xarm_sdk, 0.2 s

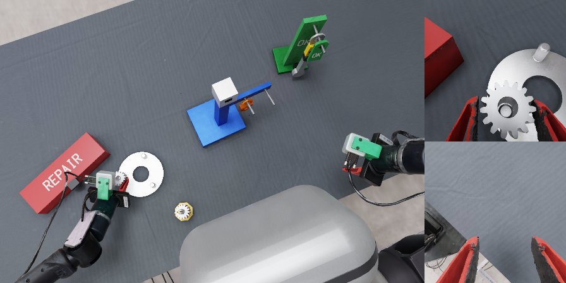R 181 -317 205, 27 26 -93, 69 -73 0, 40. L 388 249 55, 65 -39 -65, -51 -86 0, 42. Camera 204 34 919, 21 -9 -97, -39 -92 0
right.set_servo_cartesian([180.8, -316.7, 204.5, -179.9, -22.0, 43.5])
right.set_gripper_position(341)
left.set_servo_cartesian([388.0, 249.3, 54.8, 179.9, -49.5, -30.7])
left.set_gripper_position(362)

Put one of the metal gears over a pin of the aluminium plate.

right.set_servo_cartesian([180.7, -316.5, 204.6, -179.9, -22.0, 43.5])
left.set_servo_cartesian([387.8, 248.2, 43.6, 179.6, -49.4, -30.6])
left.set_gripper_position(0)
